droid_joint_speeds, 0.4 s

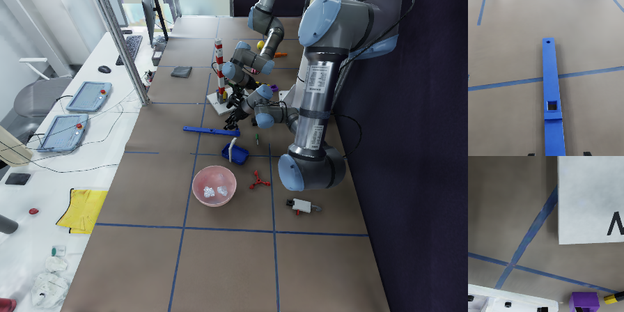R joints 24 -33 75 -133 133 24, 246 -50 72, -63 -32 -71, 45 -89 0, 29. L joints -20 -102 -107 -118 -67 -68, 447 241 76, 62 -6 -79, -12 -99 -2, 48. Camera 360 1117 1016, 3 -58 -82, -100 -4 -2

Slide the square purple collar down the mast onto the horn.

[-0.02, -0.17, 0.26, -0.01, 0.00, 0.08, 0.67, 0.00, 0.00, 0.00, 0.00, 0.00, 0.00, 0.46]
